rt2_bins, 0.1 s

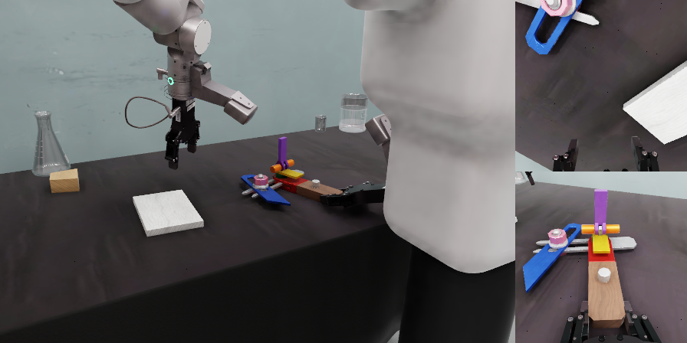R 352 -70 13, 90 28 -34, 30 -96 0, 42. L 540 178 80, 28 -3 -96, -61 76 -21, 67. Camera -321 454 366, 83 -44 -34, -46 -89 0

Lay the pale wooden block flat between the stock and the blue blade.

0 128 128 128 128 128 128 255 134 136 128 121 125 147 14
